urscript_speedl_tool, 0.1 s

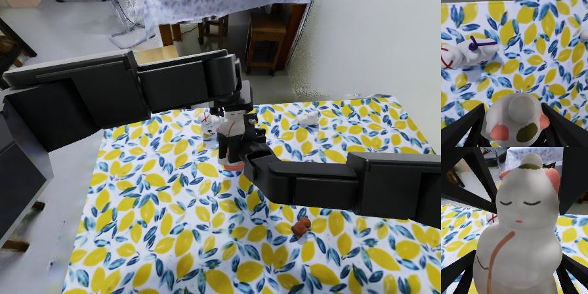R 41 479 327, -35 38 85, 94 14 32, 89. L 41 432 369, 21 96 18, 98 -21 -4, 64. Base. Camera 622, 0 86 50, 100 0 0

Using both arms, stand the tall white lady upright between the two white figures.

speedl(in_tool([0.054, 0.136, 0.062, -0.14, 0.54, -0.08]), a=5) # right
rq_move(132) # right
speedl(in_tool([0.097, 0.115, 0.014, 0.01, 0.49, 0.29]), a=5) # left
rq_move(195) # left
set_base([0.000, 0.000, 0.00])
